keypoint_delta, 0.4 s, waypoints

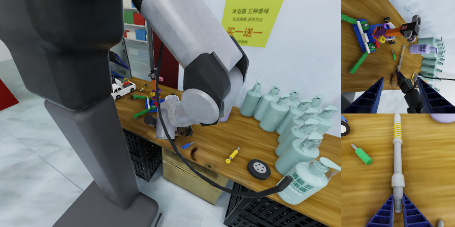R 83 570 537, 35 72 60, 87 -1 -50, 16. L -222 312 683, 79 58 20, 60 -80 -7, 59. Camera 585, 1 64 77, 100 -1 0

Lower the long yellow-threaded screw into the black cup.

R489399547502519474468527482 L500500500503496500497503500
